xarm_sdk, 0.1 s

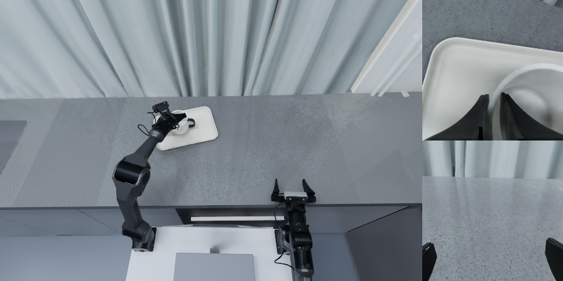R 185 -300 77, 99 -4 -13, -4 -100 6, 100. L 493 221 78, 62 16 -77, 37 -92 11, 11. Camera -168 -9 920, 55 3 -84, 2 -100 -2
right.set_servo_cartesian([185.5, -299.7, 76.7, 154.1, -81.9, 23.6])
right.set_gripper_position(850)
left.set_servo_cartesian([493.0, 220.9, 77.9, 171.9, -39.0, 26.9])
left.set_gripper_position(94)

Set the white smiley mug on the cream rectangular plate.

left.set_servo_cartesian([492.1, 221.7, 76.0, 172.2, -38.9, 26.7])
left.set_gripper_position(0)
